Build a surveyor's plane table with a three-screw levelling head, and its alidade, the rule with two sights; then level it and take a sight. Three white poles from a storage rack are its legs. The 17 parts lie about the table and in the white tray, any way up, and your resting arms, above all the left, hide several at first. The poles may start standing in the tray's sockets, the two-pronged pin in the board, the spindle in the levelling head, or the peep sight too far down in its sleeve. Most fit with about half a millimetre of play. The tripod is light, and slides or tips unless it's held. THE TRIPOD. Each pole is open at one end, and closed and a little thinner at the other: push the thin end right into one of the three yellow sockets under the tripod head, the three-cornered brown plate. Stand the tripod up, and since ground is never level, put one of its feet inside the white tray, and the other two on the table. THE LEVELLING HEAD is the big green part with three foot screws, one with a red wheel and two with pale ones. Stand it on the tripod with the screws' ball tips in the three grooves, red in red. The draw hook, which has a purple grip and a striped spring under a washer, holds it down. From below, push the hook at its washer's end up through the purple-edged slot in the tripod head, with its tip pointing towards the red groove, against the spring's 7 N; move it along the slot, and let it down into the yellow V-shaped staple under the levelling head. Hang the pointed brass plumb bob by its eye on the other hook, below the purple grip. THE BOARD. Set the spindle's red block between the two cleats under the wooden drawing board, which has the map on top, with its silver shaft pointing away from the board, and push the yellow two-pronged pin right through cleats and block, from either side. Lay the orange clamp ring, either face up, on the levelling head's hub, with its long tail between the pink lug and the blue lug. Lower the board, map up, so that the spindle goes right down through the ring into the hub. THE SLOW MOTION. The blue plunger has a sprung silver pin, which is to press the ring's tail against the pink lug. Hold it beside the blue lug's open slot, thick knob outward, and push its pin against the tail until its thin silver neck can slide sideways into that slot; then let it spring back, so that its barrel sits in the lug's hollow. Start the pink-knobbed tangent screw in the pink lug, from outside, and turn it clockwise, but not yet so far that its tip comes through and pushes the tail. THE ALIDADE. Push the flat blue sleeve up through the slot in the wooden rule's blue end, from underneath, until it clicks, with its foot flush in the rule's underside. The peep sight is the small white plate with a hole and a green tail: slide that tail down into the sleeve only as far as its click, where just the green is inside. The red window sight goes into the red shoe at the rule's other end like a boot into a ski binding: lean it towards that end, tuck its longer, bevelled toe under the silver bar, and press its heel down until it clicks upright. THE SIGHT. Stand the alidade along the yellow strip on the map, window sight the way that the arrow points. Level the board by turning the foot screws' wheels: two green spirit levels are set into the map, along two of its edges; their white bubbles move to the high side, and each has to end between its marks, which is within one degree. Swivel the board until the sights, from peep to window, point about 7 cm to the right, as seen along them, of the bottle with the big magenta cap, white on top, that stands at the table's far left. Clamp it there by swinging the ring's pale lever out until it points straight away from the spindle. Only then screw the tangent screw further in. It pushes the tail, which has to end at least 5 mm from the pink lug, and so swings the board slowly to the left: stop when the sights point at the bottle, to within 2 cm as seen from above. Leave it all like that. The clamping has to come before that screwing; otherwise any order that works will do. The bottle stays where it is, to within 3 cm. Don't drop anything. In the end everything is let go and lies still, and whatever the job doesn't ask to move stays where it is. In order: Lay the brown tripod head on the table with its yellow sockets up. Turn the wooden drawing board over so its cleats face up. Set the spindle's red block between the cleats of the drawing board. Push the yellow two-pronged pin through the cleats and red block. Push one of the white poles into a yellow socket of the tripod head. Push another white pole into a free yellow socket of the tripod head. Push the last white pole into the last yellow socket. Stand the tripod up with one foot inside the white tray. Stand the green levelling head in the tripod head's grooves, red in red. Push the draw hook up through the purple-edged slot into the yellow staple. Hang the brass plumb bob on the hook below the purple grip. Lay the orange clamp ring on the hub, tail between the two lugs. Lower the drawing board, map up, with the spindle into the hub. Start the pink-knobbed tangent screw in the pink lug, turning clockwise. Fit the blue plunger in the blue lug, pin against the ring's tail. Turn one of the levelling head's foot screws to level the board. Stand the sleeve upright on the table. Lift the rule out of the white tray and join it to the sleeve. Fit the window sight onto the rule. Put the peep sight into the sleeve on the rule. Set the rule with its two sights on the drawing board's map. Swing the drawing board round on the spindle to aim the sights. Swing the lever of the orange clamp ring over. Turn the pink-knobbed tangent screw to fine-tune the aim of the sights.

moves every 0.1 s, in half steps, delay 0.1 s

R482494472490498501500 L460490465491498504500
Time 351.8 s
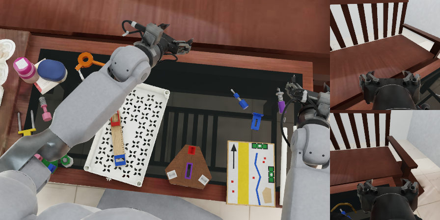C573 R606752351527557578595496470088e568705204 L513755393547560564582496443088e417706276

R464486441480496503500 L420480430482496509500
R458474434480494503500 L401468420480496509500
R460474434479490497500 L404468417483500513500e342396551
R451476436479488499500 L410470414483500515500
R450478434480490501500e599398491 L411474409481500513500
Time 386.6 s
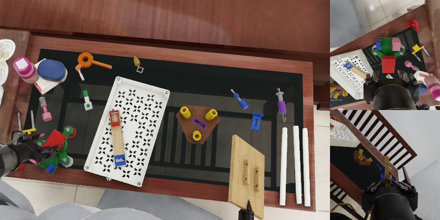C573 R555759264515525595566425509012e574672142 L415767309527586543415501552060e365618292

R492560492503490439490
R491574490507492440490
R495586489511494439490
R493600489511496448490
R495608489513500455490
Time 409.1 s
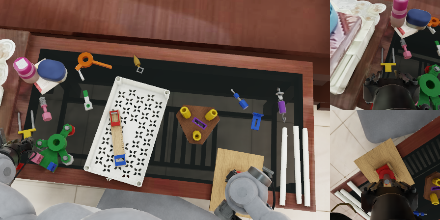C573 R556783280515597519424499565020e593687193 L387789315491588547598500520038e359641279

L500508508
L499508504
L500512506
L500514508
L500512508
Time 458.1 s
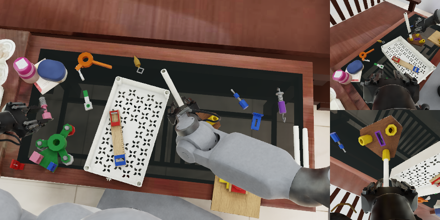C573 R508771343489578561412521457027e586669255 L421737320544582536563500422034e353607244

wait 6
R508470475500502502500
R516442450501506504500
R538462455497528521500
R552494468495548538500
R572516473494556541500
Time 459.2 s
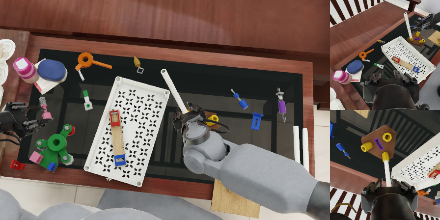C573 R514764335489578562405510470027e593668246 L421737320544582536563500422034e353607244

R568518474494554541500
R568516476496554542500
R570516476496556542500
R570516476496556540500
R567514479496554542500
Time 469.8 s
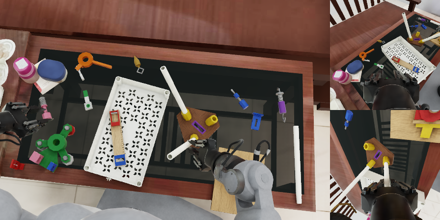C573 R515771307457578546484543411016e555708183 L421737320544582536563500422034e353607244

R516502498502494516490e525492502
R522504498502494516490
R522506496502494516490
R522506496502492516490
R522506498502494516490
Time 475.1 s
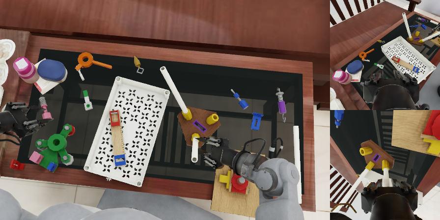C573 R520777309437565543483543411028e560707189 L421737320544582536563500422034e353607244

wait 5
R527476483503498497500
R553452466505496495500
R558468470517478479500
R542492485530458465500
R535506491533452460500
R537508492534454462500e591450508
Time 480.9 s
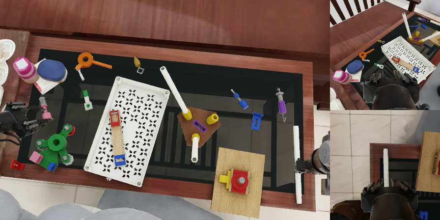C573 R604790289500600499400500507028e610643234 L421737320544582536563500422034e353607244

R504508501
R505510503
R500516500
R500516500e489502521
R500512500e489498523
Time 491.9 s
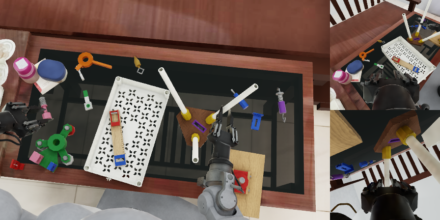C573 R546769335516521596410463523026e562707190 L421737320544582536563500422034e353607244

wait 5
R492492463500500502515
R486484423500500502515
R480492416500500531510
R476494432501500560500e491480418
R483492451500502564500e479484427
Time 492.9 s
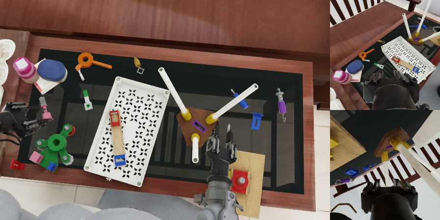C573 R543769322512524596417449523040e564703180 L421737320544582536563500422034e353607244

R487502456496504565500
R485502467496504565500
R484506471496504565500
R482508478494506566500
R484512479490508565500
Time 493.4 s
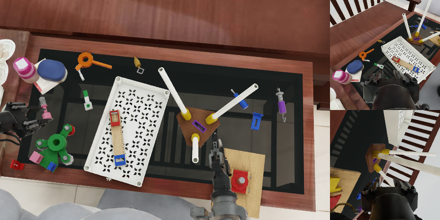C573 R539771311498532595465411529040e562700167 L421737320544582536563500422034e353607244

R483510484487508563500
R483512484487508563500
R484514487485510562500
R483518490482512560500
R482518494482514560500
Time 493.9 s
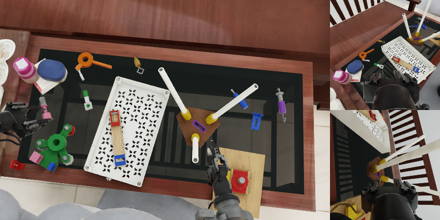C573 R533776307484539591524412542040e559699163 L421737320544582536563500422034e353607244

R483520496481514561500
R484524500478514559500
R485524506477514555500
R487522514481512546500
R492518517485510537500
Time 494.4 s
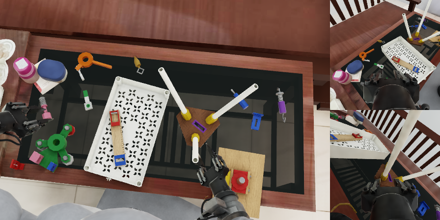C573 R527782306472544585570449550040e553702165 L421737320544582536563500422034e353607244

R492518517485508529500
R495516520488508524500
R498508515493506514500
R503504505
Re509498502
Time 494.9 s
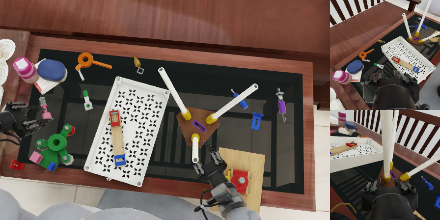C573 R525786309467546582582470550040e550705169 L421737320544582536563500422034e353607244

Re509498502
hold
hold
hold
R495508514504498499500
R493514520506498499500
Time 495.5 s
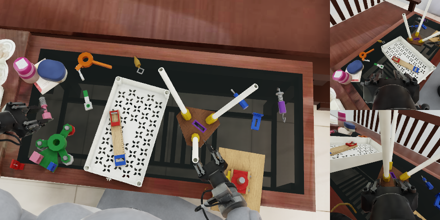C573 R525786310467546582582470550040e551705170 L421737320544582536563500422034e353607244

R492516518
R493514514504500499500
R496508509
R495510505
R496506509
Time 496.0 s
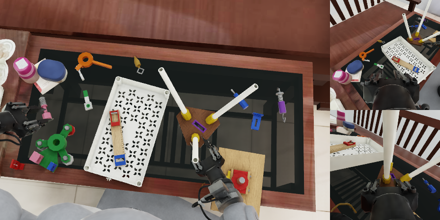C573 R524789314467543584581468549040e550707175 L421737320544582536563500422034e353607244

R493504514e511502518
R495508512e513502517
R496510509
R499506504
hold
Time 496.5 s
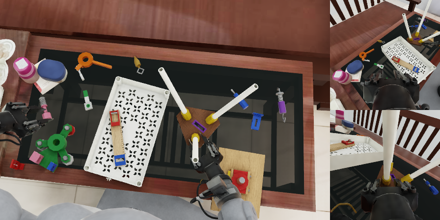C573 R523790317467543584581468549040e551708178 L421737320544582536563500422034e353607244

hold
hold
R500502498500498500460
R500502498500498500460
R500500498500500500472
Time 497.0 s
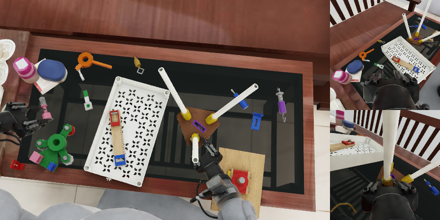C573 R523790317467543584581468549027e551708178 L421737320544582536563500422034e353607244

R500500500500500500476
R500500500500500500475
R500500500500500500475
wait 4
R500462500
R500422500501498498490
R494404508519486477490
R486410512535474458490
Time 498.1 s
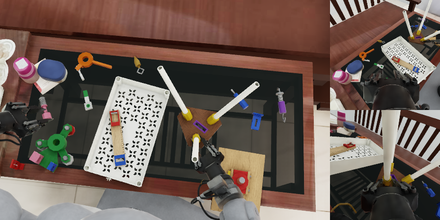C573 R523782316467544583578463551025e554706174 L421737320544582536563500422034e353607244

R479426505536470454490
R478432504534472454490
R482426509538474453490
R481428507537474451490
R481430507537476451490
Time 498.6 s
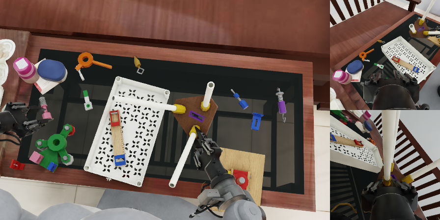C573 R520765317463534586538420547025e563701171 L421737320544582536563500422034e353607244

R482428509537478451490
R481430507537480451490
R481428505539480451490
R481430505538482453490e539482508
R483432506538484453490e538482511
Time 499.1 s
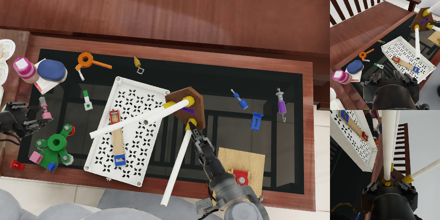C573 R516749318459523588487403520025e572697172 L421737320544582536563500422034e353607244

R485442504531488461490
R486450503526492471490
R488458503521492476490
R491462504519494479490
R495474503512496489490
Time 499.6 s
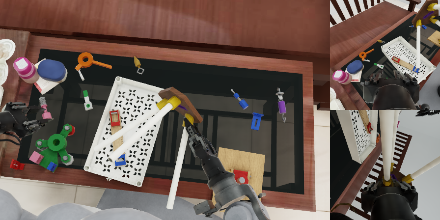C573 R514738318457516589455411494025e578694173 L421737320544582536563500422034e353607244

R494486501
R497492503
R496492501
R496492501
R497494503
R499496502
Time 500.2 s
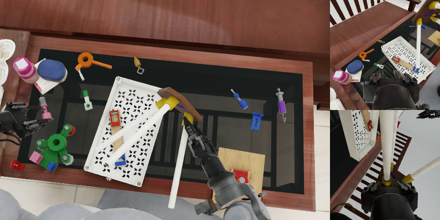C573 R513736318456515589453412491025e579693173 L421737320544582536563500422034e353607244

hold
hold
hold
L554490509499524504490
L606480518496550509490
L637468527500560506494
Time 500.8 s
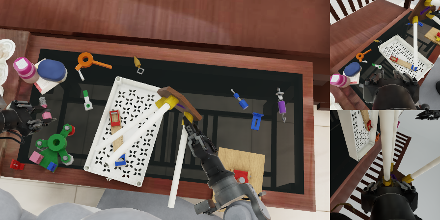C573 R513736318456514589453412491025e579693173 L427737320545584528553500415028e353610249

L632466530503560503500
L629468529502560500500
L626470534502558500500
L625470536503558497500
L627470536502558493500
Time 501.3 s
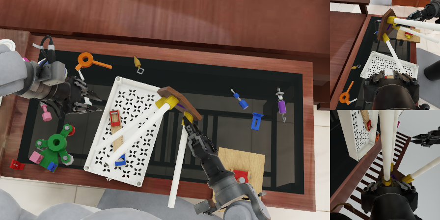C573 R513736318456514589453412491025e579693173 L461730325552586499500499400025e358622278

L621472535503556489500
L619472536503554487500
L595480531501544489500
L580482529504534491500e564542566
L562488523502526493500e552538549
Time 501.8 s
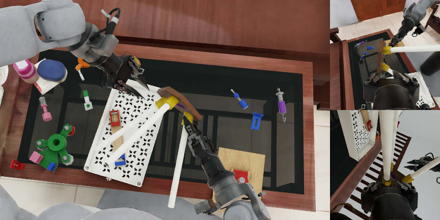C573 R513736318456514589453412491025e579693173 L490723330553581474453503412025e375633306

L560488516499524490500
L530496513501512496500
L507498511
L499498504
hold
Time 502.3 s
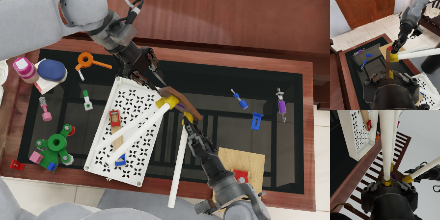C573 R513736318456514589453412491025e579693173 L499722332553579467442505419025e383638313

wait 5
L512512497501502498500
L519520493
L519524487501504498500
L514522490
L510520489
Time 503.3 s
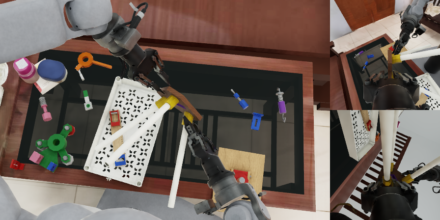C573 R513736318456514589453412491025e579693173 L502724332554578469441509420025e385640314

L508518492
L506518492
L506516492
L506518492
L504516493
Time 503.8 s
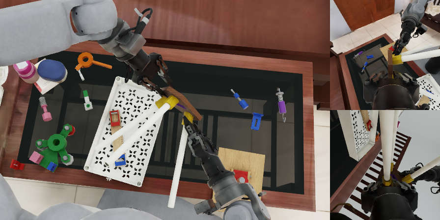C573 R513736318456514589453412491025e579693173 L504727331554578469441509420025e386641315

L500510494
L499506496
L499506496
L499506496
L499506496
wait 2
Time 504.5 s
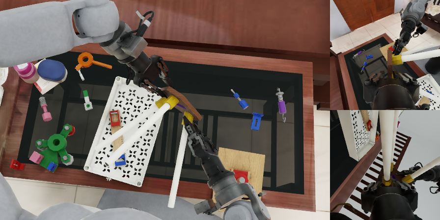C573 R513736318456514589453412491025e579693173 L505729330554578468441509420025e387642315

hold
L500500500500500500476
L500500500500500500476
L500500502500500500487
L503498503502500500489
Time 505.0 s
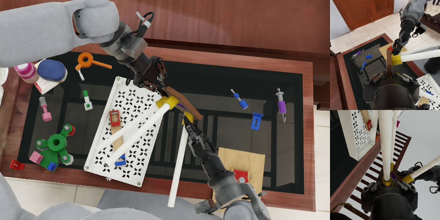C573 R513736319457514589453412491025e579693174 L504729330553578468440508420012e387642315

L501498504502500500489
L501500504500500500489
hold
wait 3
R498498499500500500514
R498498499500500500509
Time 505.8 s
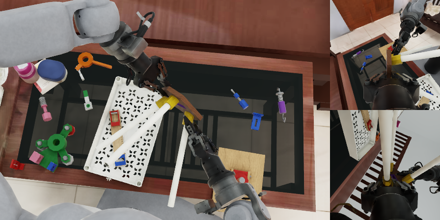C573 R513736319457514589453412491025e579693173 L505729330553578468440508420012e387642316

R498500499500500500507
R501504498
R501504498
R502504500
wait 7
R509498487
R514496476
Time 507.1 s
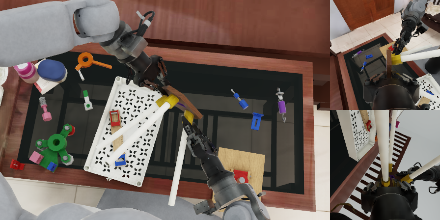C573 R513735318456514589453412491034e579693173 L505729330553578468440508420012e387642316

R514494474
R510492481
R508492483
R509494487
R507494488
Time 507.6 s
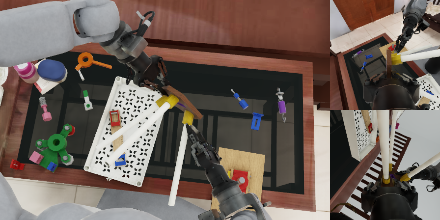C573 R516735312456514589453412491034e581689169 L505729330553578468440508420012e387642316

R507494488
R507494488
R506494492
R503494497
R502496501
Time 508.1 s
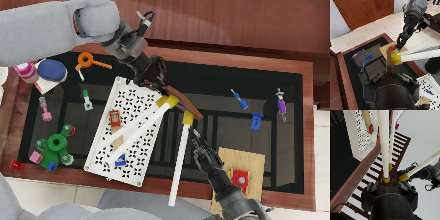C573 R517735309456515589453412491034e583687167 L505729330553578468440508420012e387642315

R502496501
R502496501
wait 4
R555494498490504519500 L501464504506502490490
R610490494479508540500 L502428508512504482490
R635504502468512545500 L501412518520504474490
R624516507461512547500 L503414518525506469490
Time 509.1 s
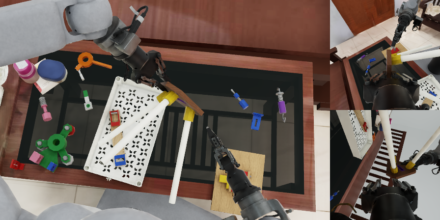C573 R531733309457515589472404503034e587682165 L505720331560575471440518422012e383639312

R613522514458514544500 L498434517527506468490
R609528522455516541500 L500446516529506468490
R597532523453518541500 L497466513529504468490
R595534523452522539500 L498474515529502470490
R585536526453524535500 L495488514528502472490
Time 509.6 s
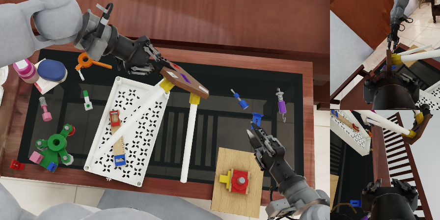C573 R559740313460535585518412545034e594675168 L506704337580559486448556436012e372635302

R582538529453526533500 L497494513530502472490
R578540531453530533500 L495508512530498474490
R574542532452534531500 L496516509530498474490
R568546532451536527500 L496526507531498476490
R565546535453538525500 L495536514531494477490
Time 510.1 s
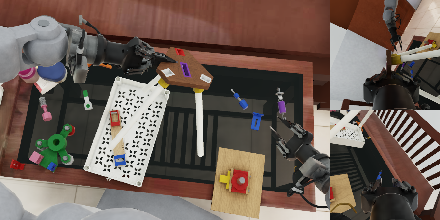C573 R579752319468561572557452566034e596679179 L506701341593537501467585459012e368635297

R559548536454540522500 L497550513531494477490
R553554536453542518500 L497562511531494477490
R547556538452544514500 L495578512528492482490
R542558541454546512500 L494588510527490485490
R533562541459542509500 L495580505520492489490e529570507
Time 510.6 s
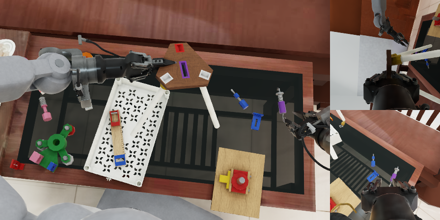C573 R593766327480584550587492549034e595685202 L506713346598513516489599487012e372645300

R516538523474526503500e574390596 L496552499505498497490e514542497
R518542520468530498500e601304645 L495538505505498497490
R539556508456536491500e567290687 L498534507507498496490
R557574504449544486500e507312721 L498544499504498499490
R588570504449548478500e463340724 L498536499
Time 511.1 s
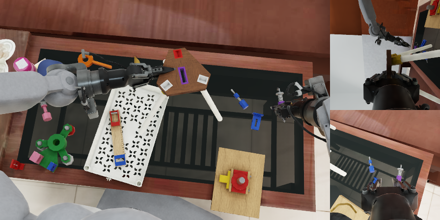C573 R585776337479592534594509532034e600670229 L506725347598507519494600495012e377656301

R611556513453546469500e418370719 L497534497
R618522519469534469500e427406659 L497520497
R610492527487522472500e450440595 L497510497
R576480524497506482500e482474534 L499504496
R523498500 L500504498
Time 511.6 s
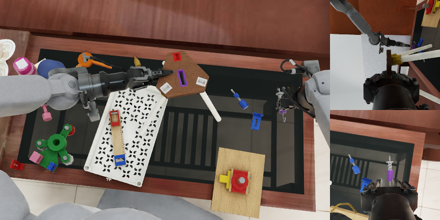C573 R596784338495599515600503509034e591652260 L506730347598507520494600496012e379659302

hold
hold
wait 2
L500506498
L500512498
L500512500
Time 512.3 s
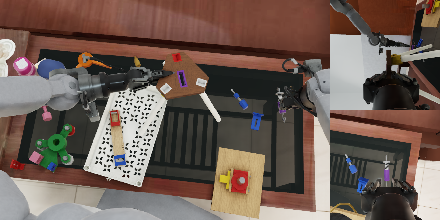C573 R597784338496599514600502509034e591652260 L506731346598506520494600496012e380660302

L500512502
L500512502
L500510500
L498508500
L498510500
